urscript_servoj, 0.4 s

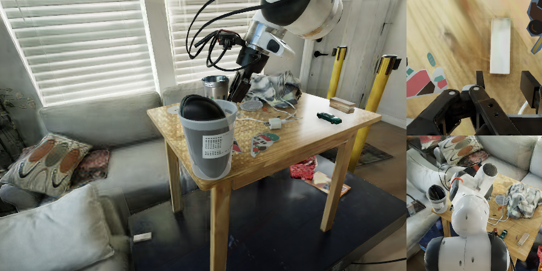R joints -22 -6 36 -129 29 143 128, 568 186 66, 29 32 -90, 73 -68 -1, 43. Camera 163 590 284, 70 -53 -48, -63 -78 -7
servoj([-0.3792, -0.0990, 0.6286, -2.2541, 0.5082, 2.4890, 2.2389])
rq_move(129)

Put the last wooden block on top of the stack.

servoj([-0.3828, -0.0466, 0.6488, -2.2345, 0.4359, 2.5317, 2.3183])
